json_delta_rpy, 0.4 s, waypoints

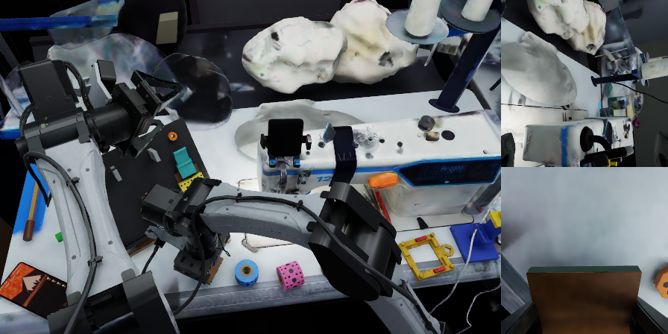R 234 162 36, 2 6 -100, 85 -52 -2, 59. L 392 190 328, 61 -69 -38, 0 -48 88, 90. Camera -95 109 820, 58 -7 -81, -13 -99 0

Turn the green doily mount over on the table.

{"right": {"position": {"x": -9.3, "y": -13.8, "z": -21.3}, "rotation": {"roll": -3.9, "pitch": 1.5, "yaw": 1.2}, "grip": 0.48}, "left": {"position": {"x": -0.5, "y": -0.7, "z": 0.1}, "rotation": {"roll": 0.0, "pitch": 0.0, "yaw": -0.1}}}
